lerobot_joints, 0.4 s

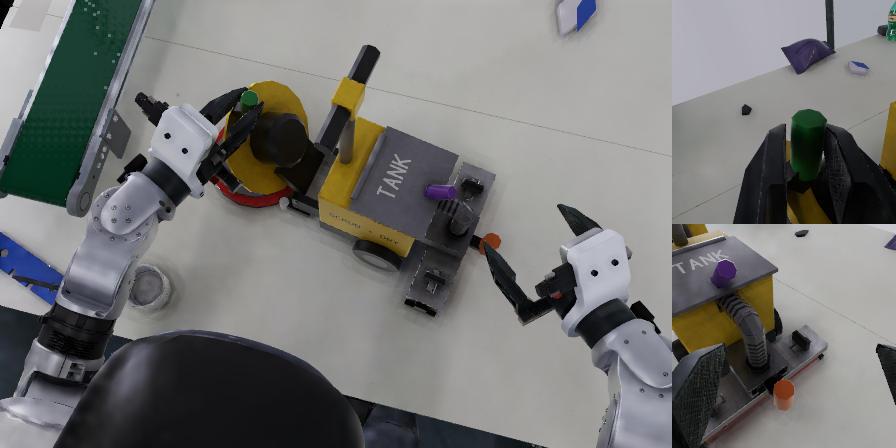R joints -1 -41 -16 -17 28 29 46, 293 -183 153, 72 60 -35, 65 -76 1, 82. L joints -10 23 1 -17 -12 17 -21, 354 122 178, 90 -43 -9, -44 -88 -17, 18. Camera 83 -36 761, 27 7 -96, 24 -97 0
{"right_j1.pos": -0.8, "right_j2.pos": -40.9, "right_j3.pos": -16.2, "right_j4.pos": -16.8, "right_j5.pos": 28.1, "right_j6.pos": 28.6, "right_j7.pos": 45.8, "right_grip.pos": 100, "left_j1.pos": -9.9, "left_j2.pos": 23.3, "left_j3.pos": 1.1, "left_j4.pos": -17.4, "left_j5.pos": -11.6, "left_j6.pos": 17.4, "left_j7.pos": -20.9, "left_grip.pos": 22}

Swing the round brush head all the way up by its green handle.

{"right_j1.pos": -0.8, "right_j2.pos": -40.9, "right_j3.pos": -16.2, "right_j4.pos": -16.8, "right_j5.pos": 28.1, "right_j6.pos": 28.6, "right_j7.pos": 45.8, "right_grip.pos": 100, "left_j1.pos": -9.8, "left_j2.pos": 22.1, "left_j3.pos": -14.1, "left_j4.pos": -17.9, "left_j5.pos": 13.5, "left_j6.pos": 4.3, "left_j7.pos": -9.0, "left_grip.pos": 13}
